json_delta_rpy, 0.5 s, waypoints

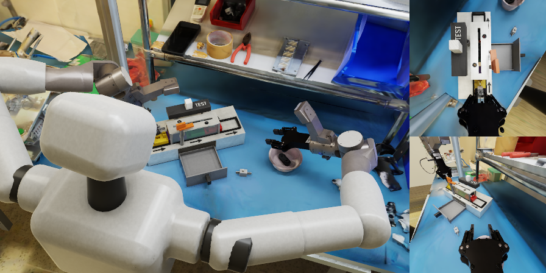R 510 -257 121, 27 85 -45, 95 -30 0, 41. L 421 107 122, 21 -31 -93, -82 -57 0, 15. Camera -310 -292 1108, 60 19 -78, 31 -95 0

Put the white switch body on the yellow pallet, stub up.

{"right": {"position": {"x": 0.3, "y": -0.2, "z": 0.0}, "rotation": {"roll": 0.0, "pitch": 0.0, "yaw": -0.1}, "grip": 0.58}, "left": {"position": {"x": -0.3, "y": 0.7, "z": -14.1}, "rotation": {"roll": 0.3, "pitch": -0.4, "yaw": -0.4}, "grip": 0.00}}
